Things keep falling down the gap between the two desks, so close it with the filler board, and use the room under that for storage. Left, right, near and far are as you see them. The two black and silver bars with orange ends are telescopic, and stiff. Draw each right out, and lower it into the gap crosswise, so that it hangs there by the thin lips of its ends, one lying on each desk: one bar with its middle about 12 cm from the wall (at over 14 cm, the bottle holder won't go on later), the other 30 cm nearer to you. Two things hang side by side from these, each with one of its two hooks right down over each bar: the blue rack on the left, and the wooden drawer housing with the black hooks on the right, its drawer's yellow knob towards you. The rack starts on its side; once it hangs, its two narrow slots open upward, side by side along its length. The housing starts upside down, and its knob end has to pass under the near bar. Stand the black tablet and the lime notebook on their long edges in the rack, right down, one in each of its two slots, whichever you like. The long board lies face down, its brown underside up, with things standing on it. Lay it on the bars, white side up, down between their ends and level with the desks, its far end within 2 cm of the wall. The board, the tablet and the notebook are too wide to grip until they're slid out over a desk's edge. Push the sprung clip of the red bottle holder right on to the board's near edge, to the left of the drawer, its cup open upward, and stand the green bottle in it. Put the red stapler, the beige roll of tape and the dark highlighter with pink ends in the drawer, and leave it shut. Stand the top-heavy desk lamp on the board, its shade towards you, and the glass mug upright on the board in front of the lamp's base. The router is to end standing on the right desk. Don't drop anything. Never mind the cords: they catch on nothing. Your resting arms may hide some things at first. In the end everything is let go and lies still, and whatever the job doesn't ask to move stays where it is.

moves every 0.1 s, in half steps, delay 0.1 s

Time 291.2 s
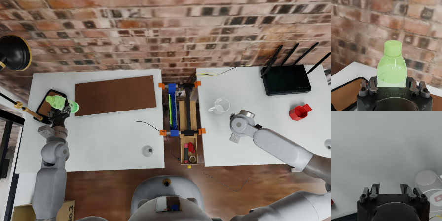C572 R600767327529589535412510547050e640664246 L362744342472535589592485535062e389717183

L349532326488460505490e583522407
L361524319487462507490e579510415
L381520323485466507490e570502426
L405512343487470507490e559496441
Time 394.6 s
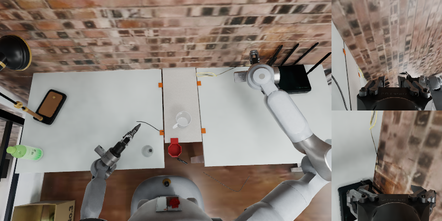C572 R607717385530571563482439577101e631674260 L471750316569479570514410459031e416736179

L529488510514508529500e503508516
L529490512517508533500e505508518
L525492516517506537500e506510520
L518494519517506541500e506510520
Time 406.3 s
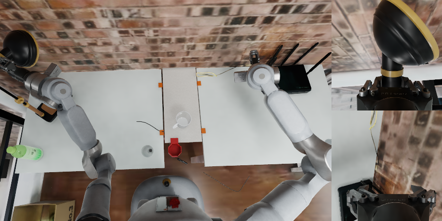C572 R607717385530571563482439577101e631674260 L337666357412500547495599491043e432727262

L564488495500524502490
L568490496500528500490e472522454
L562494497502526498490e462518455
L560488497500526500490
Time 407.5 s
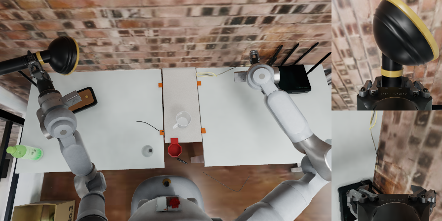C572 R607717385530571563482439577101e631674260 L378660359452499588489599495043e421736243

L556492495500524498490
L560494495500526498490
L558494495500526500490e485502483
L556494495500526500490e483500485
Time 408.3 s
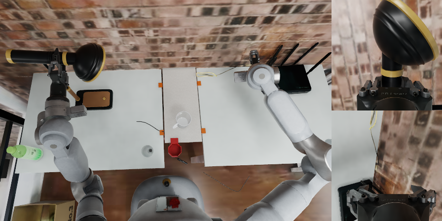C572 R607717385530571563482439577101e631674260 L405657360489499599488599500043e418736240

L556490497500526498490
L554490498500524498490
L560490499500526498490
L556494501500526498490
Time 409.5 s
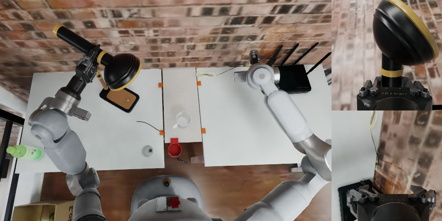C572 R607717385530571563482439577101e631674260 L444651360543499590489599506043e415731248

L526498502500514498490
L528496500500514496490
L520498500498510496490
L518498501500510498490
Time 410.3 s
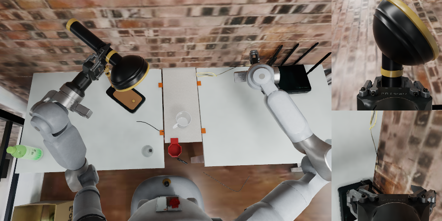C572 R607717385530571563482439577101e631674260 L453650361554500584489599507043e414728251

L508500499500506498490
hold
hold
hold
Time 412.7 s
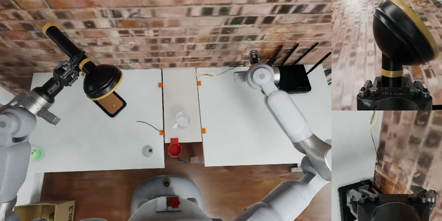C572 R607717385530571563482439577101e631674260 L432651354561501579486599509043e365680211

L530474518498508500490e489344507
L542478523498508500490e504350524
L554476526500510500490e515360539
L559482529498510500490e526374550
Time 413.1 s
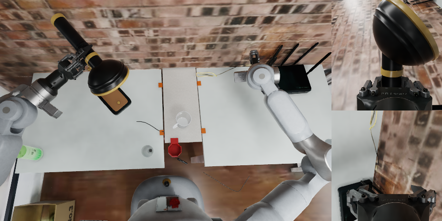C572 R607717385530571563482439577101e631674260 L441645357567501574488599510043e363649213

L565492531498510498490e535390557
L567488529500508496490e539406559
L564494527500508496490e541424557
L556500524500508498490e538440553
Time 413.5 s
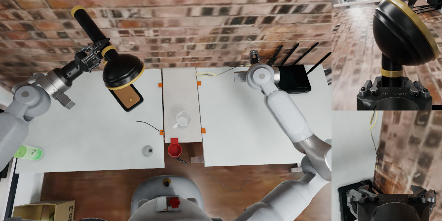C572 R607717385530571563482439577101e631674260 L456643362573501569491599509043e370627223

L546498520500506498490e534456543
L532494517e525470532
L515492513500500498490e516484519
L501492510e507494509
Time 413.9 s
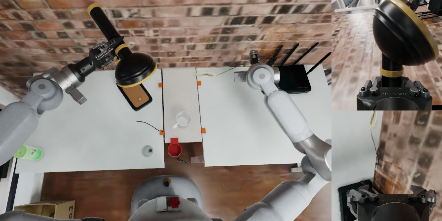C572 R607717385530571563482439577101e631674260 L466645364576501565492599508043e376619231

L497492508
L495490508
L495490508
L493490509
L495490506
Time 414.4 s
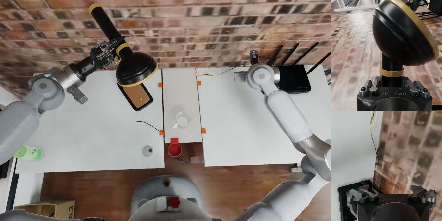C572 R607717385530571563482439577101e631674260 L467645364576501565492599508043e376618232

L496492504
L498496502
L498496502
hold
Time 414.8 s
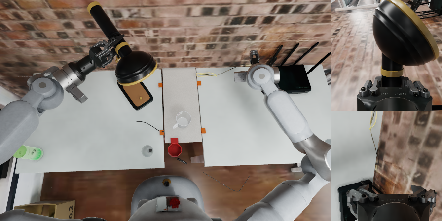C572 R607717385530571563482439577101e631674260 L466644365575500566493599508043e377618233

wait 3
L528512502500506500490
L554524504500512500490
L568534502500516500490
L540524503500510500490
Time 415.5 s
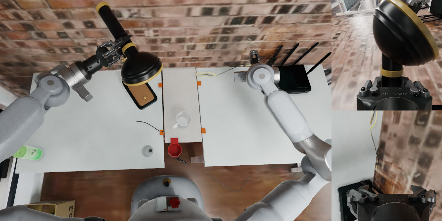C572 R607717385530571563482439577101e631674260 L473646365579499561494599509043e379617238

L539520505500508500490
L553522508500510500490
L568530502500514502490
L540522501500510502490
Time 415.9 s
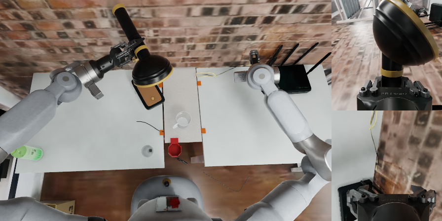C572 R607717385530571563482439577101e631674260 L484651366583499555494599510043e384616247

L539520505500508500490
L551524508500510500490
L568532502500516500490
L540520503500510500490
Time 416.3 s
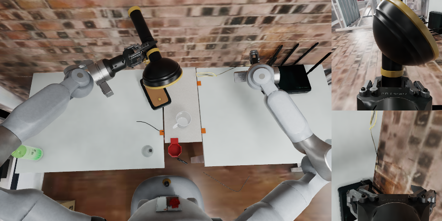C572 R607717385530571563482439577101e631674260 L495656367588500548495599510043e390616256

L537518507500508500490
L551522508500510500490
L568532502498514500490
L540522501500510500490
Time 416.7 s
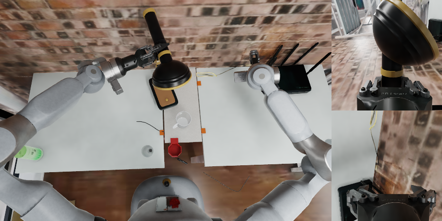C572 R607717385530571563482439577101e631674260 L506661368591500541496599510043e397618264

L535518507500508500490
L549522510500510500490
L562526503500514500490
L540518503500510500490
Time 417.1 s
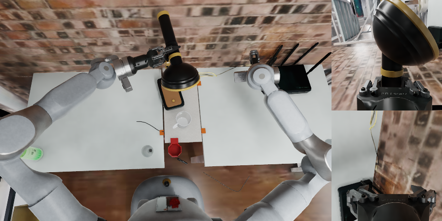C572 R607717385530571563482439577101e631674260 L516665368594500534496599511043e404621272

L527514508500504500490
L527512508500506500490
L532514501500508500490
L522512504
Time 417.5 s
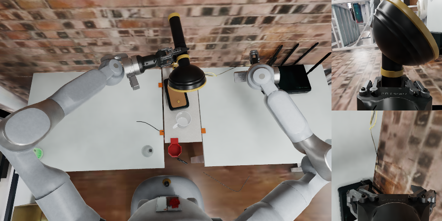C572 R607717385530571563482439577101e631674260 L525669369596500528497599511043e410624278

L516508505500502500490
L514506503
L512504501500504500490e503516510
L510504501e503516508
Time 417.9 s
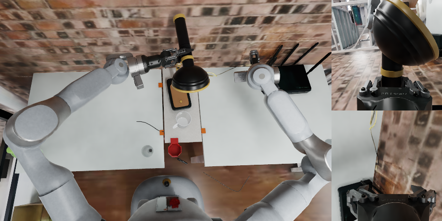C572 R607717385530571563482439577101e631674260 L528670369597500526497599511043e413625280

L508506503
L510508503500502500490
L508506501
hold
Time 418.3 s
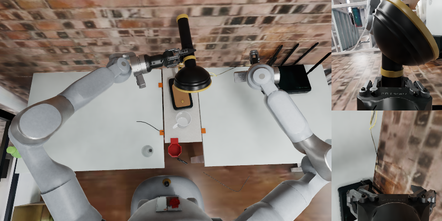C572 R607717385530571563482439577101e631674260 L530672370597500525497599511043e414627281

hold
hold
hold
L498496500
L496494500
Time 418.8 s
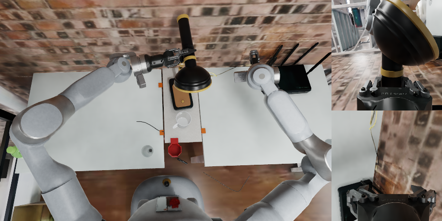C572 R607717385530571563482439577101e631674260 L530672370597500524497599511043e414628282

L496502502
L496510502
L496510502
L498514502
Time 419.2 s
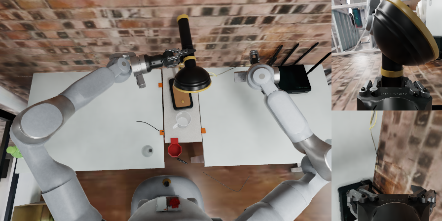C572 R607717385530571563482439577101e631674260 L530672370597500524497599511043e414628282

L498514502
L498514502
L500514500
L498516502
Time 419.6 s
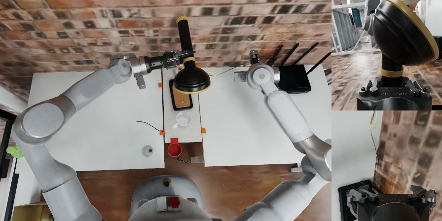C572 R607717385530571563482439577101e631674260 L530674370597500524498599511043e414630282

L498514500
L498510500
L500504502
hold
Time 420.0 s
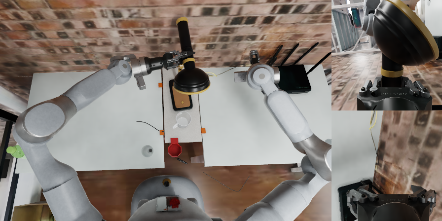C572 R607717385530571563482439577101e631674260 L530676370597500524497599511043e414630283

hold
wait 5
L500500500500502500537
L500500500500502500537
L498502500502500502532
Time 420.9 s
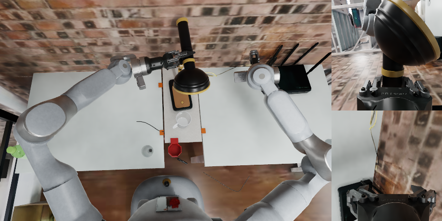C572 R607717385530571563482439577101e631674260 L530675370597499524499599511056e414630283

L500520496498500504514
L499522492
L498516494
L498510496
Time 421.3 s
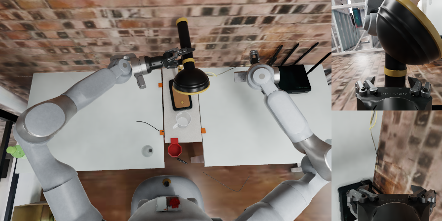C572 R607717385530571563482439577101e631674260 L530675370597499524498599512079e414630283

L500506498
L471504492
L449502486
L441498491
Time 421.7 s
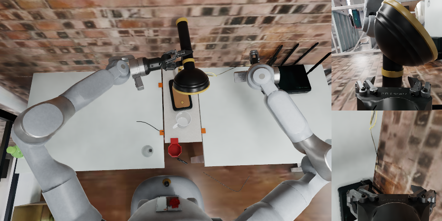C572 R607717385530571563482439577101e631674260 L526676369597500524498599511080e412630282

L473494492
L479496494
L475496490
L469496494
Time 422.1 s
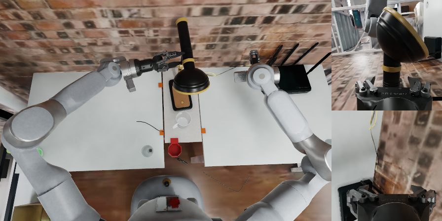C572 R607717385530571563482439577101e631674260 L519676367597500524498599511080e407630279

L477496494
L486496495
L486496497
L486496495
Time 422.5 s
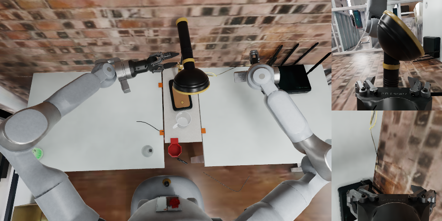C572 R607717385530571563482439577101e631674260 L515676367597500524498599511080e404630277

L486496497
L486496497
L492496497
L496496498
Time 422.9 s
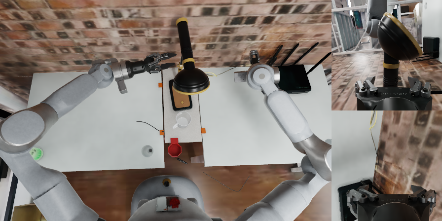C572 R607717385530571563482439577101e631674260 L512676366597500524498599511080e403630276

L500496498
L500496500
L500496502
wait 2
L492496503498498498500e494502497
L470496504491492487500e477512490
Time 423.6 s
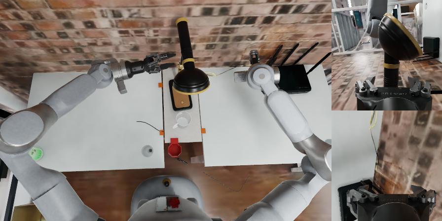C572 R607717385530571563482439577101e631674260 L511676366597499524498599511080e400631275

L438494507480484474500e454528478
L404506508469476460500e433544463
L374510508462468451500e419554446
L346520505457460441500e412560429
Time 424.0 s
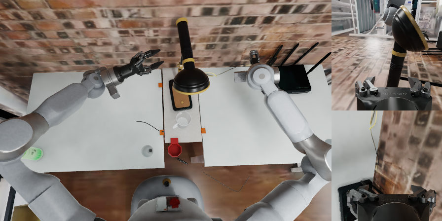C572 R607717385530571563482439577101e631674260 L495675369590483540520598496080e391636269

L317530499455454435500e408566411
L294552487450450432500e413568395
L277568470450446428500e420564378
L275586446452442428500e433560367
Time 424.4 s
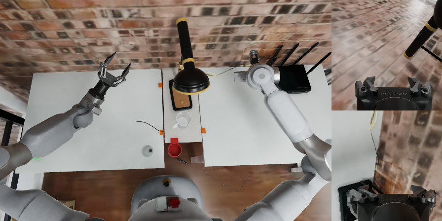C572 R607717385530571563482439577101e631674260 L451682369555467577567572483080e373649249

L281602422456442431500e446552360
L301610400459444435500e462542359
L322612382461444439500e477530361
L355606371467448444500e490522372
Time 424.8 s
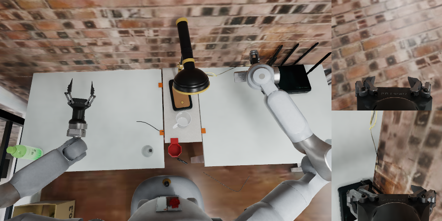C572 R607717385530571563482439577101e631674260 L404705352500481598596527505080e363659221

L389596375472456454500e499514390
L419574390479464464500e504506405
L449554416484474471500e506502431
L476530450491486483500e505500459
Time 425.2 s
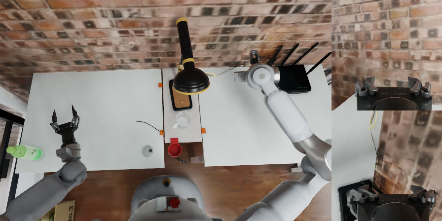C572 R607717385530571563482439577101e631674260 L381724328467505594594501533080e362662199

L494508480498496494500e503500484
L502502496
hold
hold
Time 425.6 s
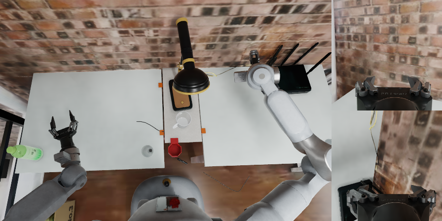C572 R607717385530571563482439577101e631674260 L379726324463509592593497537080e363662193

hold
L464516479496488496500e503500486
L379550424483460491500e512504447
L303588346471430484500e524510404
L292604288466416477500e537514385
L342600282470424476500e540516396
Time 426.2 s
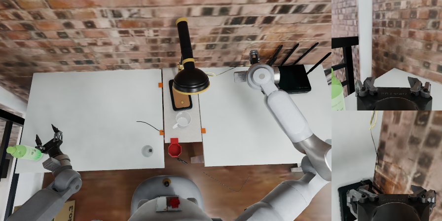C572 R607717385530571563482439577101e631674260 L351740300435527571573497568080e366663182

L411564347481452484500e531512431
L469526438493482493500e514504471
L493502491
hold
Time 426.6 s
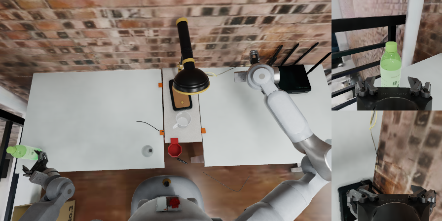C572 R607717385530571563482439577101e631674260 L335751275421542545550500587080e371665169

hold
hold
L473510514500500500515
L454520526500500500515
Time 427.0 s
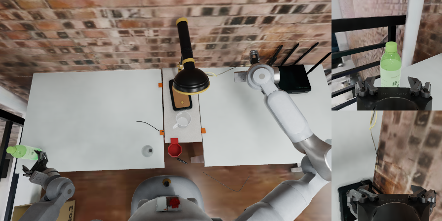C572 R607717385530571563482439577101e631674260 L334751275421542546550500587082e371665170

L455516520500498502511
L463516515
L467516517
L469512517e499516508
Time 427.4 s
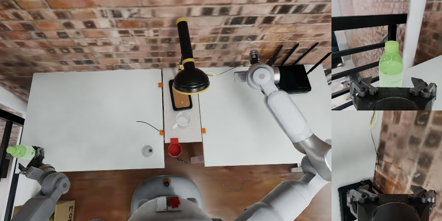C572 R607717385530571563482439577101e631674260 L327755279421542545550499587094e369666174

L475510512e500518504
L479510508
L486508503
L488504505
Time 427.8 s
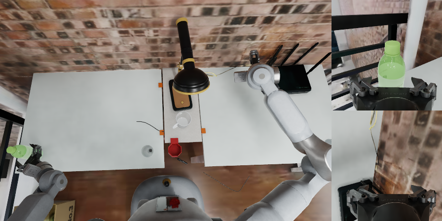C572 R607717385530571563482439577101e631674260 L322757282421541545550500587094e369669176

L489506507
L487506507
L487506507
L489504507e502510500
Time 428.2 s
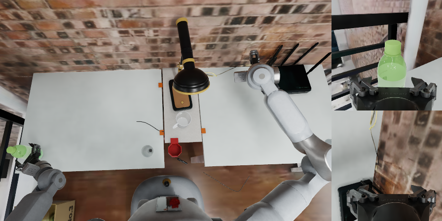C572 R607717385530571563482439577101e631674260 L320758283421541545550500587094e368669177

L492502505500500500460e504510496
L496502498498500500460
L498502498498500500460
L500500498500500500460
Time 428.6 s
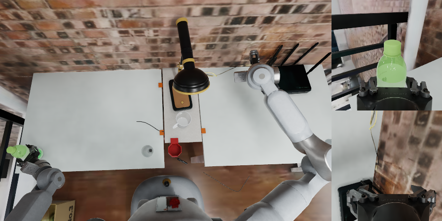C572 R607717385530571563482439577101e631674260 L319759284421542545550500587064e368670177

L500500498500500500460
L500500498500500500460
L500500500500500500460
hold
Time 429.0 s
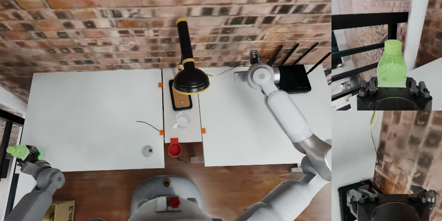C572 R607717385530571563482439577101e631674260 L319759284421541545550500587061e368670177

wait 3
L500488500
L500476500
L500444502
L502416502
L504440504
